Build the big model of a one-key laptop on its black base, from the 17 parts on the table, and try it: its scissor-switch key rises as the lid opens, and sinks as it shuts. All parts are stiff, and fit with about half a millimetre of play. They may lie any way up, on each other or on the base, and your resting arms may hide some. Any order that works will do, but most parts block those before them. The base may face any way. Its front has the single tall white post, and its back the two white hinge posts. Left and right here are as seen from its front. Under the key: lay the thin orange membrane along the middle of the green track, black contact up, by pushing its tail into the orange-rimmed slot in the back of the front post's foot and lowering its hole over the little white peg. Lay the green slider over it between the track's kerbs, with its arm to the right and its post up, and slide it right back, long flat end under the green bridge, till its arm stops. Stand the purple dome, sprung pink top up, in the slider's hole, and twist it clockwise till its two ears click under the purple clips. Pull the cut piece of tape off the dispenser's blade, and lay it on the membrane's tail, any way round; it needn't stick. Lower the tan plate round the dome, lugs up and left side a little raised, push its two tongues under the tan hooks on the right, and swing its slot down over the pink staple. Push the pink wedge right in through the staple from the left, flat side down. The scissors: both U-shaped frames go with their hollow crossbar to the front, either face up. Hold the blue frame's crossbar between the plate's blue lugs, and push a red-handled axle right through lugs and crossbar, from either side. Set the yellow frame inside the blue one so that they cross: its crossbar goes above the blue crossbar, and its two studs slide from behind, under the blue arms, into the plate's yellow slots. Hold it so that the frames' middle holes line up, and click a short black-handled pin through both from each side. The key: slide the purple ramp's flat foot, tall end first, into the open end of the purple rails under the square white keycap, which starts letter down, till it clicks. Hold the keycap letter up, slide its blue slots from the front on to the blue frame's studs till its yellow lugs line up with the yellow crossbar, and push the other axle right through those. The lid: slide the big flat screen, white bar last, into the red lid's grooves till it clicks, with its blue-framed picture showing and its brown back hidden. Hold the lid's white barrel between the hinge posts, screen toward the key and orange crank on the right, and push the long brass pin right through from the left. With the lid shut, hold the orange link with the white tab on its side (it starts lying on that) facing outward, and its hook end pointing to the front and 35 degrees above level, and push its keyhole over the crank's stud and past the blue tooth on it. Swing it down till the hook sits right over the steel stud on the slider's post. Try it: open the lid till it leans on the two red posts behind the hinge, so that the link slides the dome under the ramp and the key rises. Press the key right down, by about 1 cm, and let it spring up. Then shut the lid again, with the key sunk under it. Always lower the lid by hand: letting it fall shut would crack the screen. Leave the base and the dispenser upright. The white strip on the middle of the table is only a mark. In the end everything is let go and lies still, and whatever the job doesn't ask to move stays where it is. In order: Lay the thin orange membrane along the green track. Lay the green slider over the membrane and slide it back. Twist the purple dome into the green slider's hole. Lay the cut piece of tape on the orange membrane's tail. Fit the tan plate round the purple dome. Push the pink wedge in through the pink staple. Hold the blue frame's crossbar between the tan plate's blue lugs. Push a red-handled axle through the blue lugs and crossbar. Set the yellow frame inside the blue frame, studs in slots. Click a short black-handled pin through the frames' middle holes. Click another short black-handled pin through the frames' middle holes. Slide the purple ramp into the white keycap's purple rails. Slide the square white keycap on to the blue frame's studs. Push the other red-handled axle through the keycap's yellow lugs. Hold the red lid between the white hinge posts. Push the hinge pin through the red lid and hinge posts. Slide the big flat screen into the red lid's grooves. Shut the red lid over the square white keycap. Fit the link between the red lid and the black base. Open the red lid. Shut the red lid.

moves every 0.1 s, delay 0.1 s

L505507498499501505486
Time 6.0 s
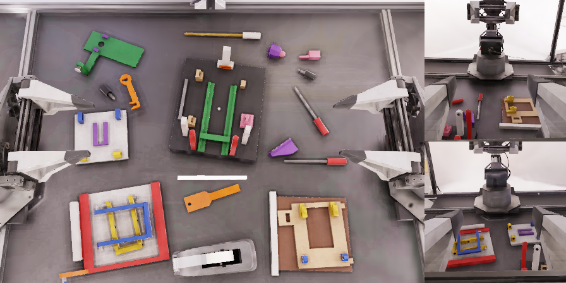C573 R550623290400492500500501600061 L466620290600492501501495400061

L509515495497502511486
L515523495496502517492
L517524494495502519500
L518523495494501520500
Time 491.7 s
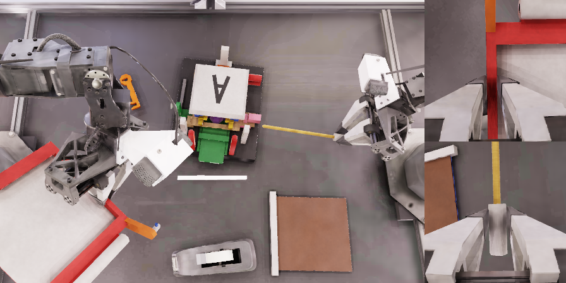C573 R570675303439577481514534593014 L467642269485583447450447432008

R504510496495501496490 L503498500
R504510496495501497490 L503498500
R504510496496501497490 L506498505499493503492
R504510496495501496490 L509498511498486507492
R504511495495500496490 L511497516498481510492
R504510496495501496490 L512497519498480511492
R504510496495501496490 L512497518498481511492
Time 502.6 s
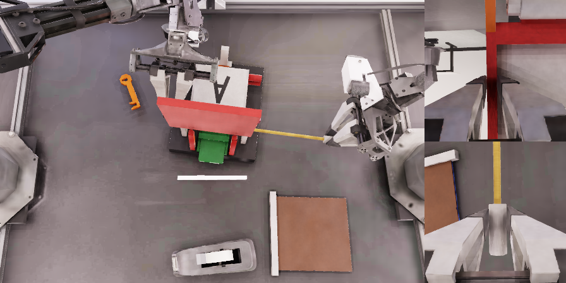C573 R565677303443579477513537592014 L487663309488554417599500486008

R499508498497499497490 L500503502
R500507498497499498490 L499502502
R501507497497499497490
R502507498497500497490 L500500501500499499492
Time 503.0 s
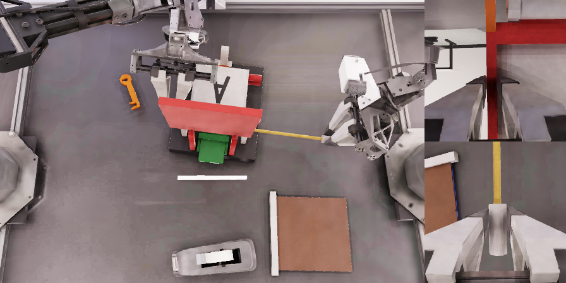C573 R564678303443579477513537592014 L487663310489553416599500487008

R502506498498500497490 L500500501501500499492
R503507498498500497490
R502507498497501497490
R502507497497500497490
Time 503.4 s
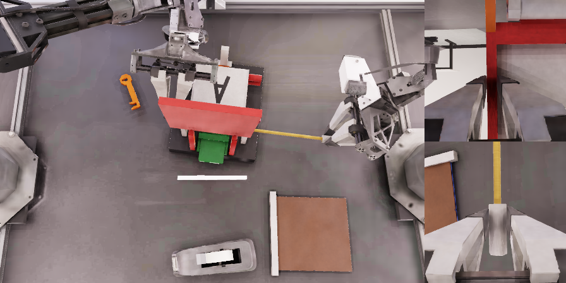C573 R565678303443579477513536592014 L487664310488554416599500487008

R502508497497500497490
R502507498497500497490
R502507497496500497490 L500498501
R502508497497501497490
R502507498497501497490
R502507498497500497490
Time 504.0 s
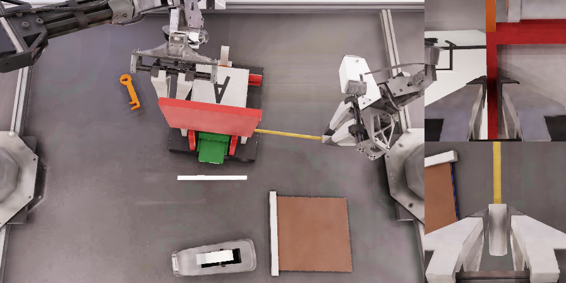C573 R565678303443579477513536592014 L487664310489554417599500487008

R502508497496500497490
R502507497496500497490
R502507498497501497490
R502507498497501497490
R502507498497500497490
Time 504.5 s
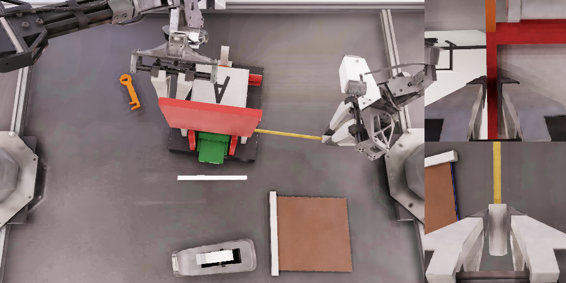C573 R565678303443579477513536592014 L487664310489554417599500487008

R502508497497500497490
R502507497497500498490
R502507497497500498490
R502508498497500497490
R502508497496500497490
R502507498496500497490
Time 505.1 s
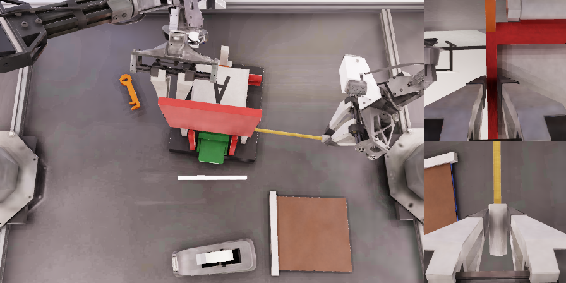C573 R565677303443579477513536592014 L487663310489554417599500487008

R500508497496501497490
R498509498495501497490
R497508498495501497490
R497508498496500497490
R496507498497500497490
R494507498497500497490
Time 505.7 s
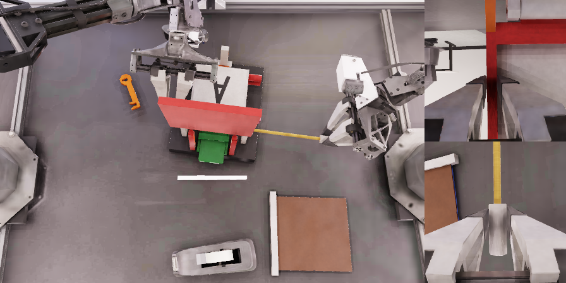C573 R563678303443579476513537592014 L487663310489554417599500487008

R494508499497500497490
R494508499496501497490
R494508499497501497490
R494508498497501497490
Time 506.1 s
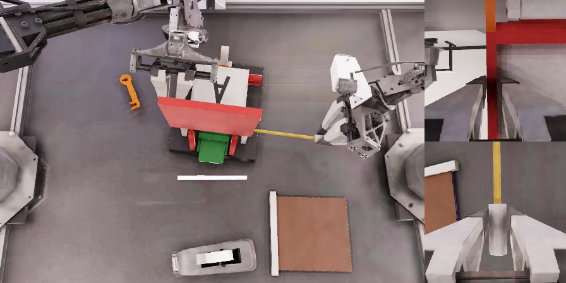C573 R561678303443579476513537592014 L487663310489554417599500487008

R494508499497501497490
R494508499497500496490
R496508499497500497490
R499508498497500497490
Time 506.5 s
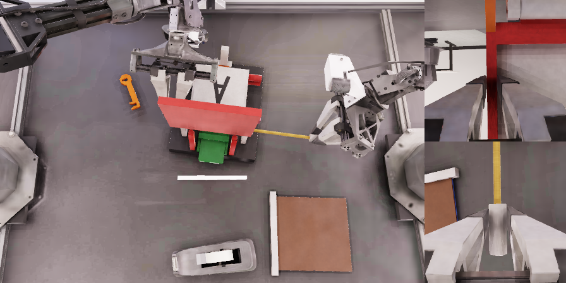C573 R558678304443579476513537592014 L487663310489554417599500487008

R502508498497500497490
R503508498498499497490
R503507498498500497490
R503508499498500497490
R503508498498500497490
R503508498498500497490
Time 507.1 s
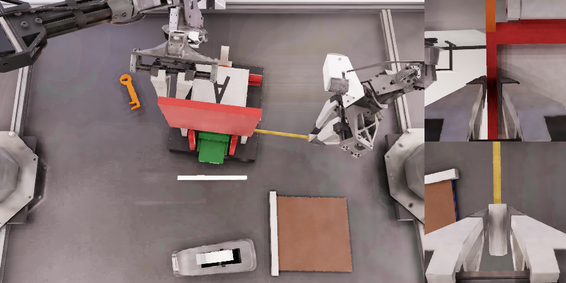C573 R558678304443579476513537592014 L487663310489554417599500487008

R503508498498500497490
R503508498497500497490
R502508498497500497490
R502508498497500497490
R503508498498500497490
R502508498498500497490
R502508498497500497490
R502508498497500497490
R502508498497500497490
R502508498497500497490
R502508498498500497490
R502507498498500497490
R497509498497501497490
R493510498495501496490
R489510499495501496490
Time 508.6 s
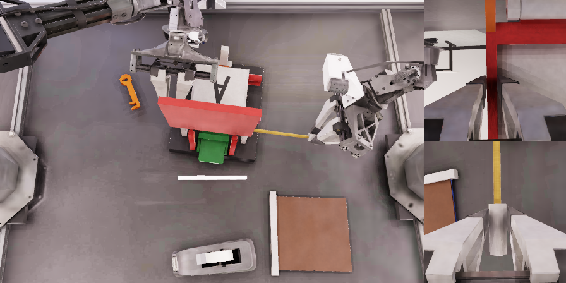C573 R557678304443579476513537592014 L487663310489554417599500487008

R488509500496501497490
R488509499497501497490
R489509500498501497490
R488508500498501497490
